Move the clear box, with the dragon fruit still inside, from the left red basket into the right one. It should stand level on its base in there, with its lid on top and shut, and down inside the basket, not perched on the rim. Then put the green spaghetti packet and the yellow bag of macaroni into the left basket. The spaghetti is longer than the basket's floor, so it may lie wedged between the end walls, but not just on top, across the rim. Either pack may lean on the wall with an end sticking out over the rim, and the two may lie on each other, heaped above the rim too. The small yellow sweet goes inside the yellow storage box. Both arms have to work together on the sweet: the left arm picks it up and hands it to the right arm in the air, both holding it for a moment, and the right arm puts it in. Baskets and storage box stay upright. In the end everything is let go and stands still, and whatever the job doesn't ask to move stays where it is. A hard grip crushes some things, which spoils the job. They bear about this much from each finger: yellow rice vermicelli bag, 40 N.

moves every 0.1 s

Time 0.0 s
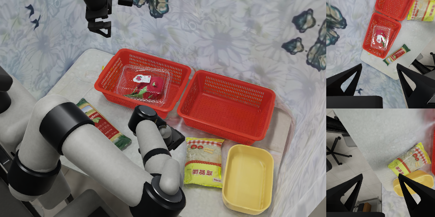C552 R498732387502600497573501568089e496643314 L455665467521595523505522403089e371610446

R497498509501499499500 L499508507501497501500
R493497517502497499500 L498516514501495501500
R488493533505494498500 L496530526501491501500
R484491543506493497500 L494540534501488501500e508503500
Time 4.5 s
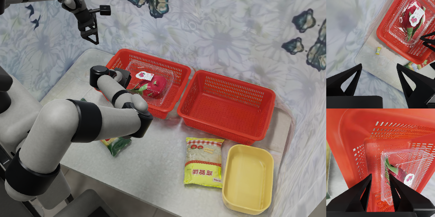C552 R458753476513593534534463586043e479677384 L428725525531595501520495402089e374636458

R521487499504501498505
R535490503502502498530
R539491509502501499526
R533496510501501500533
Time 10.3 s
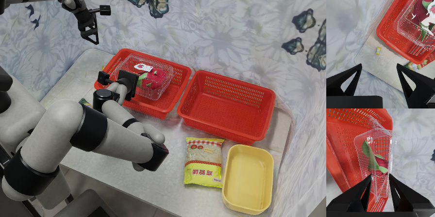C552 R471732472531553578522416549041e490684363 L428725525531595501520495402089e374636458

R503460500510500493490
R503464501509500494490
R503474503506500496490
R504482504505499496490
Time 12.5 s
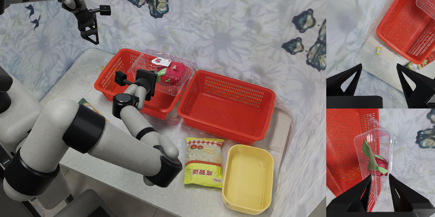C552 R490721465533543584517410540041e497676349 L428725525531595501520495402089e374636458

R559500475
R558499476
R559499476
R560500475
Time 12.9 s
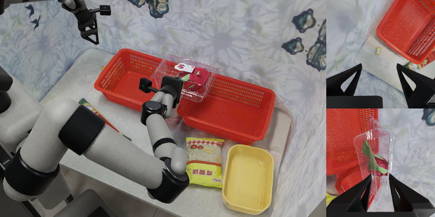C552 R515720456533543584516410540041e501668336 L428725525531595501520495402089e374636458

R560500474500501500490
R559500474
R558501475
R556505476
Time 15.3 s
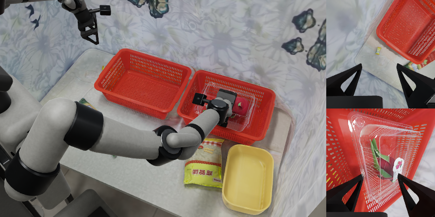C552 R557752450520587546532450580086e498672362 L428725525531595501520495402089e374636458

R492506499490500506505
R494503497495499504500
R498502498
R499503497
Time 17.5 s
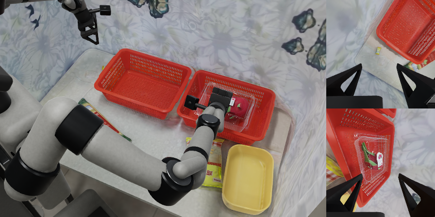C552 R549730439528562574523421557089e502662332 L428725525531595501520495402089e374636458

R479481466500502501500
R469483470498503503500
R451488480497502506500
R441493485496503508500
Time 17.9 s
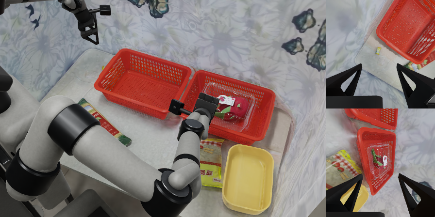C552 R532725428526566571530425559089e500652321 L428725525531595501520495402089e374636458

R436497495495503508500
R436501502495502509500
R436503510496502509500
R434506514495502509500
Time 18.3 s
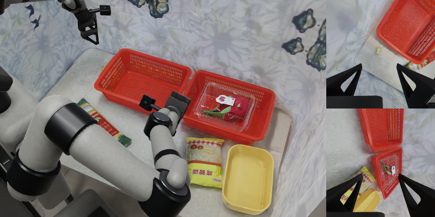C552 R507727429520574564541434563089e499651321 L428725525531595501520495402089e374636458

R431507517495502509500
R431507518496501509500
R431507518496501510500
R429510516495502511500
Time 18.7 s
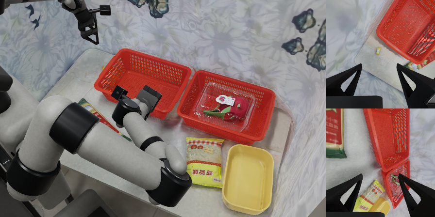C552 R482729435514580559551444565089e501661333 L428725525531595501520495402089e374636458

R428513515495501511500
R427514516496501511500
R431520515496501510500
R433525515496501509500e476547544
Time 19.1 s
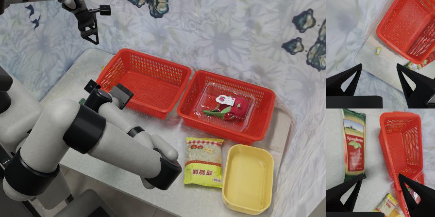C552 R457734440504584554559455567089e497677348 L428725525531595501520495402089e374636458

R438535512495502509500e470546537
R442539513496502509500
R453542509496502507500
R461541505497501506500
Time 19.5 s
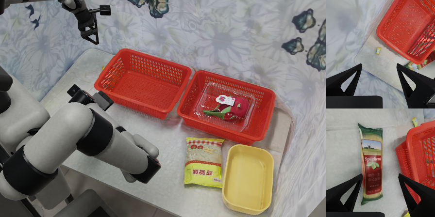C552 R434752445494588546566468568089e484695360 L428725525531595501520495402089e374636458

R475529505499501504500
R485520504
R493508503
R496502501
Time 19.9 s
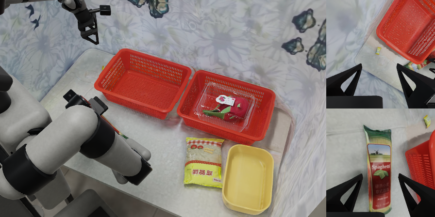C552 R428759445492589545567472568089e479700361 L428725525531595501520495402089e374636458

hold
hold
hold
hold
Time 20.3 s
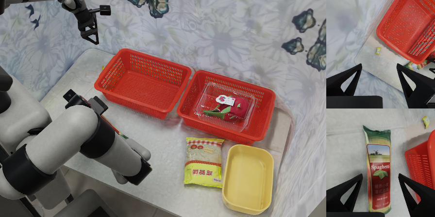C552 R428759446492589546567471568089e479700361 L428725525531595501520495402089e374636458

hold
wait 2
R498505500
R496511500502500498500
R496517499502500497500
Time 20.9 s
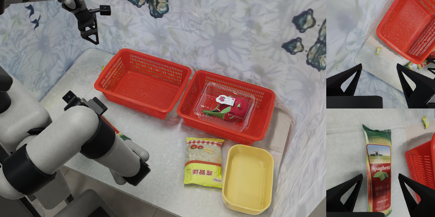C552 R428762446495588548567468567089e477701361 L428725525531595501520495402089e374636458

R497519498502500498500
R502515502
R505513504
R509509508498500501500
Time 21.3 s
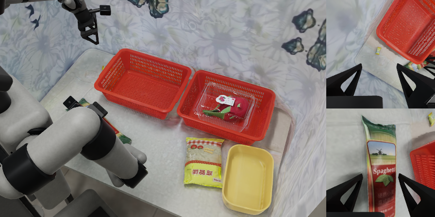C552 R428768446496587549566466567089e476703361 L428725525531595501520495402089e374636458

R511506511497500503500
R509503510495500506500
R507504505492501508500
R504502501494501505500
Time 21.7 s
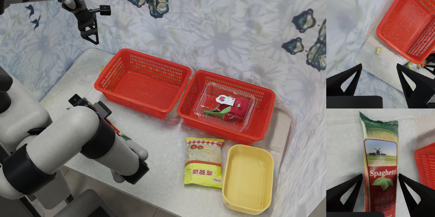C552 R430770448489590542568476569090e477701363 L428725525531595501520495402089e374636458

R503500502
R502499502
R502499501
R502499501
R502499501
R502499501
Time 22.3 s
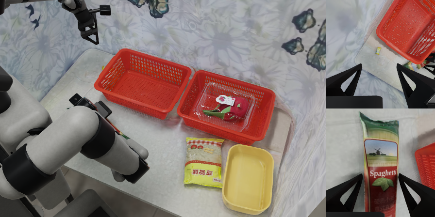C552 R430770448488590541568477569090e477701363 L428725525531595501520495402089e374636458

R502499501
R502500501
R502500501
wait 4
R500501500499500502500
R500503499497501504500
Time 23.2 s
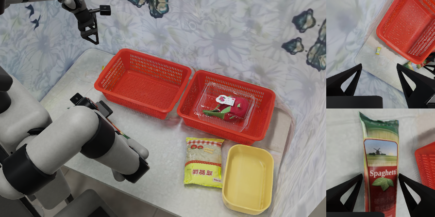C552 R430770449487591540569479569090e477701364 L428725525531595501520495402089e374636458

R500504500496501504500
R499505499496500504500
R500505499496500504500
R499505499496500505500
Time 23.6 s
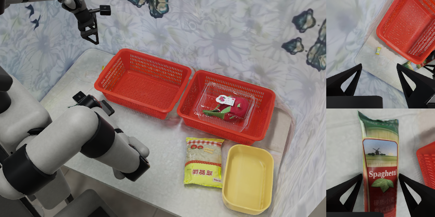C552 R431771450483592536571486569091e477700365 L428725525531595501520495402089e374636458

R500505498496500504500
R500506498496500504500
R500506497495500504500
R500507496495500504500
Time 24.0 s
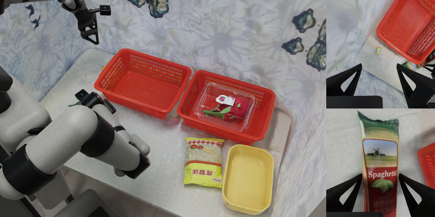C552 R431771451478592533571492570092e478699366 L428725525531595501520495402089e374636458

R500507494495500503500
R500508494495500503500
R500508494496500503500
R500509493496500503500
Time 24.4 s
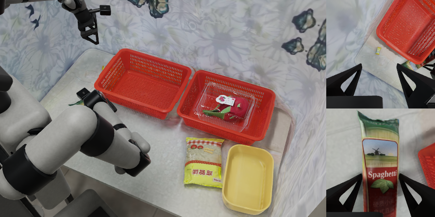C552 R431771452475592530571496570092e478698367 L428725525531595501520495402089e374636458

R500508492496500502500
R500509491497500501500
R500509491
R500508492
R501508492
R500507493
R500508492
R500508492
R500507493
R500507493
R500508492
R500508492
R500507493
R500507493
R500508492
R501509491
R501509491
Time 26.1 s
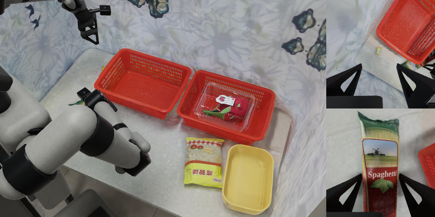C552 R431771452474592530571497570092e478698367 L428725525531595501520495402089e374636458

R501510490
R501510490
R501511489
R501510489497500500500
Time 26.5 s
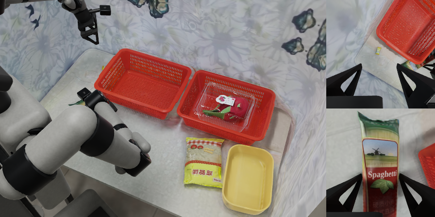C552 R431771452474592530571497570092e478698367 L428725525531595501520495402089e374636458

R501510489497500500500
R501510489497500500500
R501510489497500500500
R501510489497500500500
R501510489497500500500
R501510489497500500500
R501510489497500500500
R501510489497500500500
R501510489497500500500
R501510489497500500500
R501510489497500500500
R501510489497500500500
R500507492
R500505495498500500500
R500502497499500500495
R499500499499500500495
R500498500500500500492
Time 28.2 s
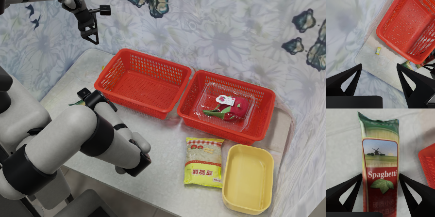C552 R431771452474592530571497570092e478698367 L428725525531595501520495402089e374636458

R499496500500500500492
R498495499500500500493
R499495499
R498495500
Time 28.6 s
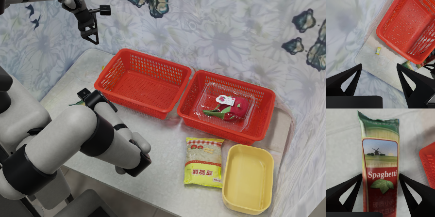C552 R431771451474592529571498570092e478698367 L428725525531595501520495402089e374636458

R497496502
R497496502
R498496502
R498496502
R498496502
R498496502
R497497502
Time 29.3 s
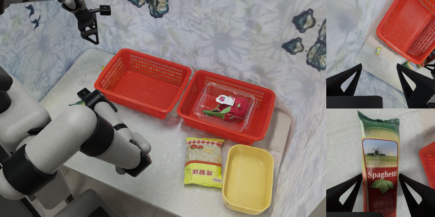C552 R431771451474592529571498570092e478698367 L428725525531595501520495402089e374636458

R498498502
R499499501
R499499501
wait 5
R500492499500499500490
R501485498501498499490
R502474496502497498490
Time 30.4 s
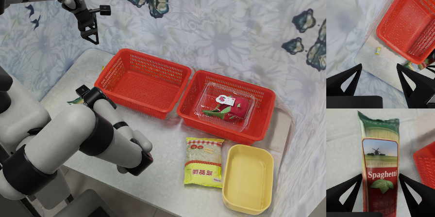C552 R431765452474592531570496571092e480696367 L428725525531595501520495402089e374636458

R504470493501497497490
R506461491502497496490
R507454492503496495490
R512450495503495494490
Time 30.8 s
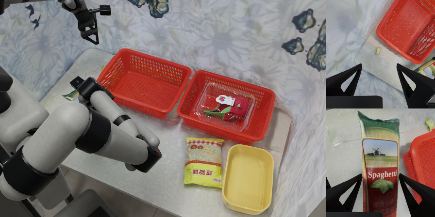C552 R431750449476592532566491574092e485690366 L428725525531595501520495402089e374636458

R518450499503494493490
R534460512501493492490
R547467525501492491490
R559481538500493490490
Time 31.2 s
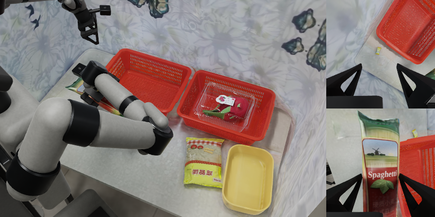C552 R442733454480593530554485583092e492671370 L428725525531595501520495402089e374636458

R563493542499493490490
R561500543499493491490
R557498544499493492490
R553500544499492492490
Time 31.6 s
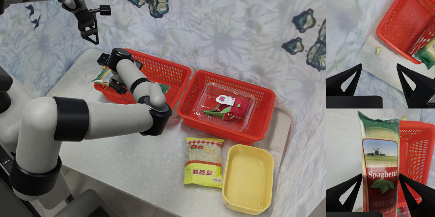C552 R464734470487596525542482589092e490660377 L428725525531595501520495402089e374636458

R551504543499492492490
R542518533498494491490
R534529527497496491490
R515539515496498493490
